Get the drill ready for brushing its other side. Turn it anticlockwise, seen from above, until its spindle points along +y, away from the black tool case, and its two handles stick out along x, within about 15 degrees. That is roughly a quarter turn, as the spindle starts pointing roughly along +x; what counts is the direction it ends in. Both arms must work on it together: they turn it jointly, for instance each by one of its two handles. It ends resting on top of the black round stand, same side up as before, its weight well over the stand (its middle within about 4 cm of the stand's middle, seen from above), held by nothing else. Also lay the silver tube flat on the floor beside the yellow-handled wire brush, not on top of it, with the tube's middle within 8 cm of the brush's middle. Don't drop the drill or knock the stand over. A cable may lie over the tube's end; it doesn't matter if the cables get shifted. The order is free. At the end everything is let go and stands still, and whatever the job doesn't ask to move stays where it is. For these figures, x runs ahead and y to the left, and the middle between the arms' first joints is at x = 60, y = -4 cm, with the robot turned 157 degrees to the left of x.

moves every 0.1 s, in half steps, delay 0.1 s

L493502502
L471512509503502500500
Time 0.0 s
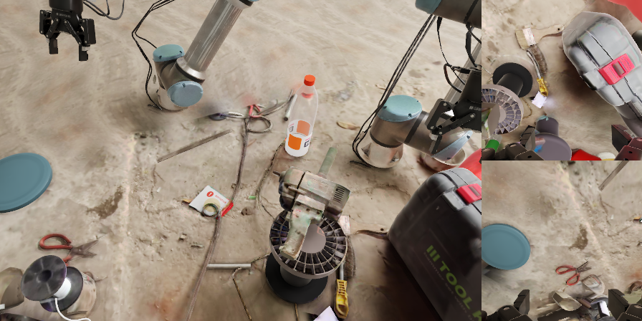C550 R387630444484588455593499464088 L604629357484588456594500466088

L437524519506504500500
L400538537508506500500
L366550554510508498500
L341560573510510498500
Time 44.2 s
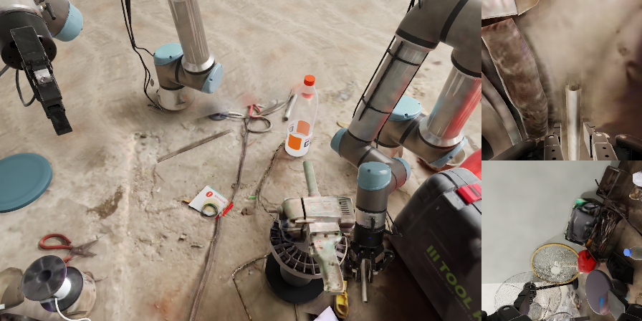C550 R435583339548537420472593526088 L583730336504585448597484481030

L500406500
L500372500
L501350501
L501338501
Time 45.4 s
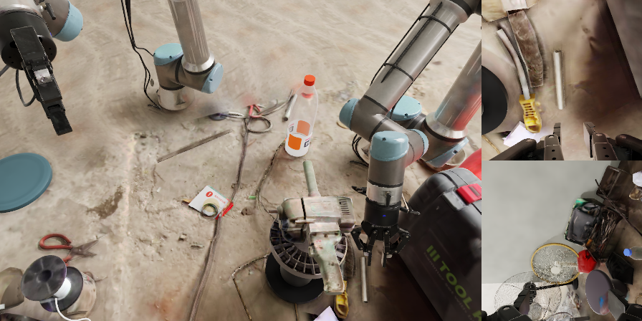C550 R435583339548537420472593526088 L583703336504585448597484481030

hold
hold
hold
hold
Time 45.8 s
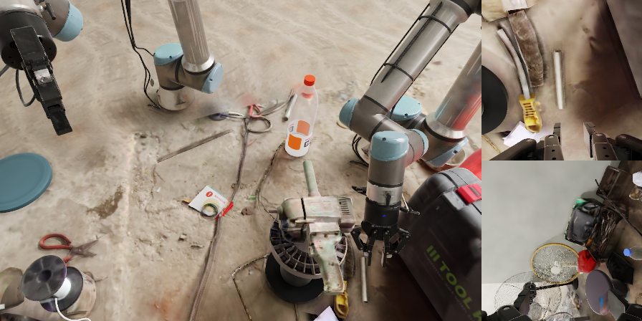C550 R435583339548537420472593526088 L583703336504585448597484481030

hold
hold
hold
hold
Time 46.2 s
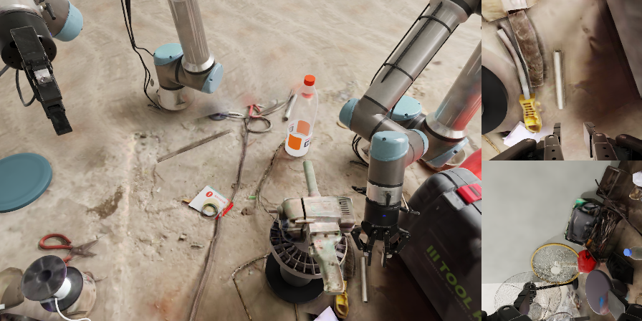C550 R435583339548537420472593526088 L583703336504585448597484481030

hold
hold
hold
hold
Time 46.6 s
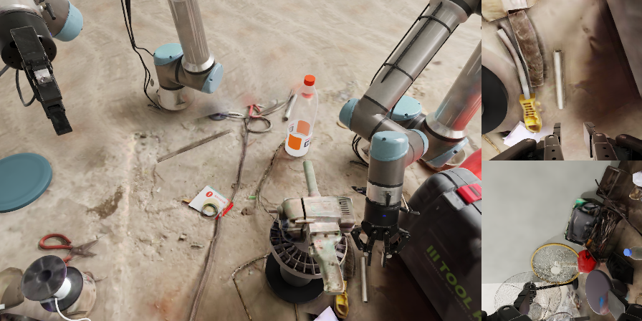C550 R435583339548537420472593526088 L582703336504585448597484481030

done
